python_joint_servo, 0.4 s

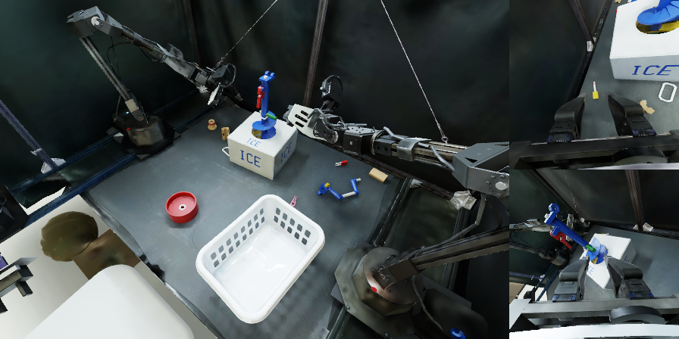R joints -27 -14 42 11 -7 29, 198 -62 227, 43 83 -36, 58 -56 -59, 27. L joints 65 -12 54 86 -23 -44, 300 238 117, 48 -66 -58, -88 -35 -33, 34. Camera -345 -354 654, 54 42 -73, 62 -79 0
right.servo_j([-0.467, -0.249, 0.734, 0.190, -0.131, 0.512])
right.gripper.move(0.027)
left.servo_j([1.130, -0.218, 0.942, 1.495, -0.394, -0.764])
left.gripper.move(0.034)

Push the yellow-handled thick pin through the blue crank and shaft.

right.servo_j([-0.555, -0.252, 0.716, 0.171, 0.086, 0.317])
right.gripper.move(0.028)
left.servo_j([1.371, 0.008, 0.891, 1.559, -0.661, -0.822])
